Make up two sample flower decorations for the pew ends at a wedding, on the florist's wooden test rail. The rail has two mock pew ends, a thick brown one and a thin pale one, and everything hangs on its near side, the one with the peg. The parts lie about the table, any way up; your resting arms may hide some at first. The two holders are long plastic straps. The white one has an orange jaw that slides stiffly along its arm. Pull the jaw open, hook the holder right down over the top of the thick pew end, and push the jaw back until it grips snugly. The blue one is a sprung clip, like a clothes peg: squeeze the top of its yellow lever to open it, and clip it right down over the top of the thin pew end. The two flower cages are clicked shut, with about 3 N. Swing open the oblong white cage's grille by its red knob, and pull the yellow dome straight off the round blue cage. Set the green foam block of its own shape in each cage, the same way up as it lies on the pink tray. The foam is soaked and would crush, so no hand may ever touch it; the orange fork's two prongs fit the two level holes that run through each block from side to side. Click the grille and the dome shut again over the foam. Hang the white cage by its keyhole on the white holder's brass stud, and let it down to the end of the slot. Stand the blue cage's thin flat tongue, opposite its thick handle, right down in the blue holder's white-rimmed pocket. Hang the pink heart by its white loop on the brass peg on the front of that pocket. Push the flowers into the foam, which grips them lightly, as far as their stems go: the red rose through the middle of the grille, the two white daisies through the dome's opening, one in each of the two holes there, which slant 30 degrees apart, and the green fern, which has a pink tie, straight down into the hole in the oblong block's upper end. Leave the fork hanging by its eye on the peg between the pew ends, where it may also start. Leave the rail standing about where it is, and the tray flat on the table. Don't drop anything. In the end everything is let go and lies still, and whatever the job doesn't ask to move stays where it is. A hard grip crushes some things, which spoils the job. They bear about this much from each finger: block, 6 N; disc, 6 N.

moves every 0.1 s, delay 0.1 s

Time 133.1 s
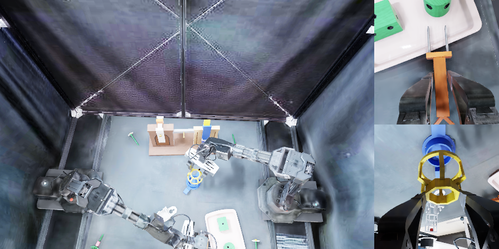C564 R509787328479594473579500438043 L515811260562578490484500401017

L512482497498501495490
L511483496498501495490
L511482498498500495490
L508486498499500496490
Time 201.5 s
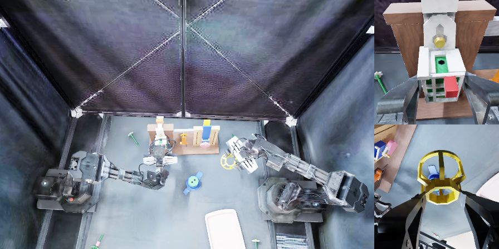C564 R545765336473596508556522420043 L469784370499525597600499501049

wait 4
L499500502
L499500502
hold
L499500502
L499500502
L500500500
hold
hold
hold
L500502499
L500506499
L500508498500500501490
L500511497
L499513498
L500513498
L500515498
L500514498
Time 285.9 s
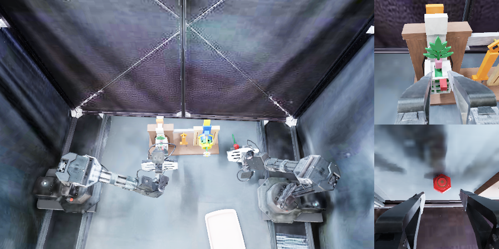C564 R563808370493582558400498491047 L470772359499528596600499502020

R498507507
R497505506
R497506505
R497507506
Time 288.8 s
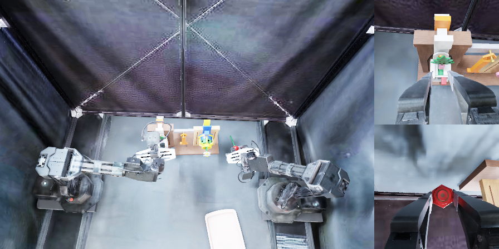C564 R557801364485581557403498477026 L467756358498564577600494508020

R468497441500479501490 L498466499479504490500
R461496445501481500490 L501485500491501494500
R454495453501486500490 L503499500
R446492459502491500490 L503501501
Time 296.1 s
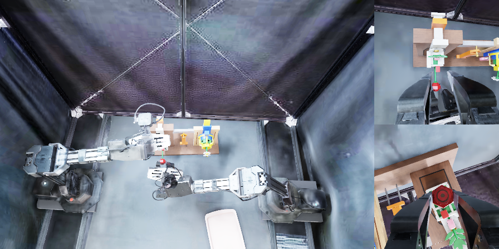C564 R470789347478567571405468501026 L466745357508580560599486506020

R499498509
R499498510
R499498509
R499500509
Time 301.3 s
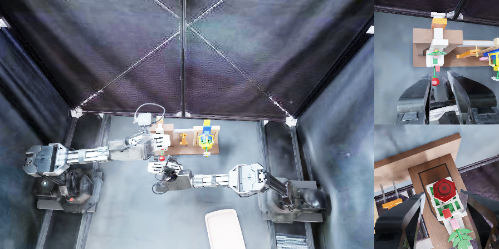C564 R470788352479567571405468502047 L467745357508580560599486506020

R499501495
hold
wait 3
R505493492500500499500 L481503490500503501500
R510484483 L462505481500506501500
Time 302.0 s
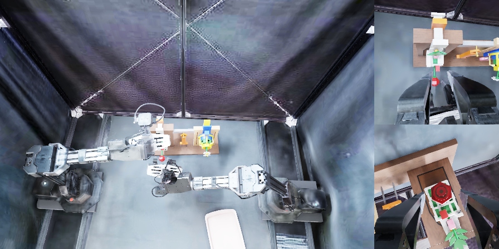C564 R469788350478567571405468501047 L466745357507580560599487506020

R519480470500497497500 L451502475500508500500
R527479462500494496500 L449501473499509499500
R540484455501490494500 L450499475499508498500
R552490452501488491500 L451498476500508498500
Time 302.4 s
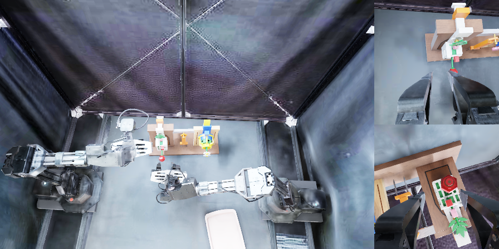C564 R476784340479568570404472498047 L449745350513580559599486498020

R558493450502485490500 L469500484500506499500
R560495451502484491500 L486503492500503500500
R558496451502483492500 L497505498
R556497451502481493500 L499505498
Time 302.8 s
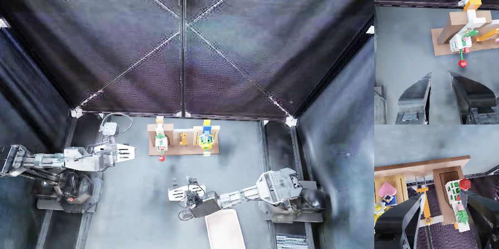C564 R492781324475570567403481484047 L439744346519579558598482493020

R537499469502487495500 L500504498
R519501486501494497500 L501504498
R507503501 L501504498
R505504504 L501503499
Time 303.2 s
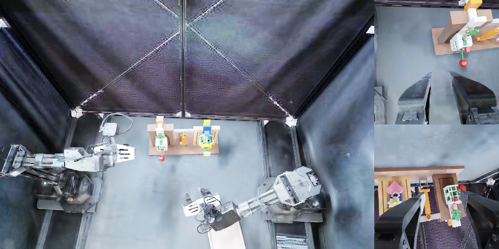C564 R504780310467570563406485468047 L439744346518580558598483492020

R504503503 L500502500
R504503503
R502502502
R501501502
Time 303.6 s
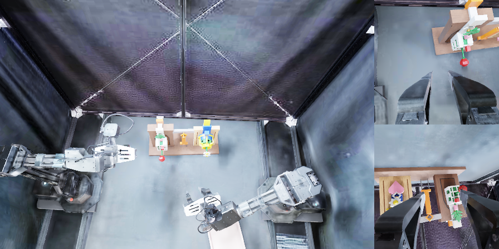C564 R505780311468571563406487468047 L439745346518580558598484492020

hold
hold
hold
hold
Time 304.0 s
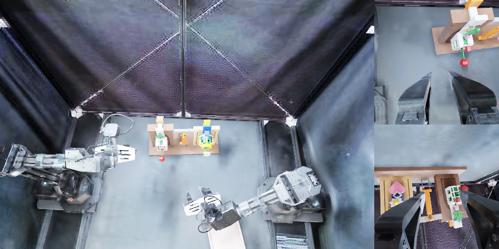C564 R505781311469571564406487468047 L439745346518580558598484492020

hold
hold
hold
hold
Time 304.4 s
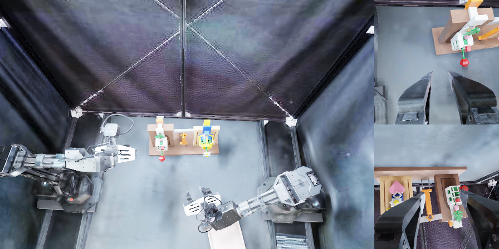C564 R505781311469571564406487468047 L439745346518580558598484492020

hold
hold
hold
hold
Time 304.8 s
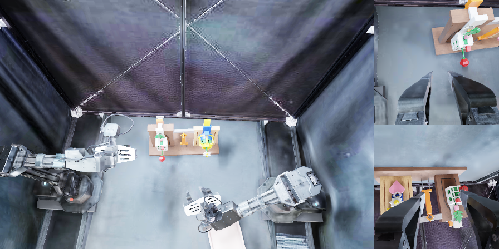C564 R505781311469571564406487468047 L439745346518580558598484492020

hold
hold
hold
hold
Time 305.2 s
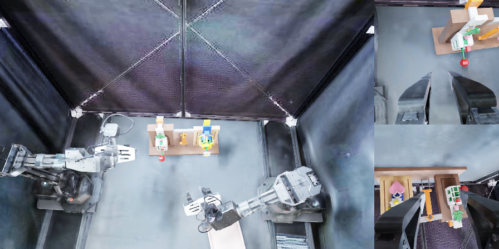C564 R505781311469571564406487468047 L439745346518580558598484492020

done
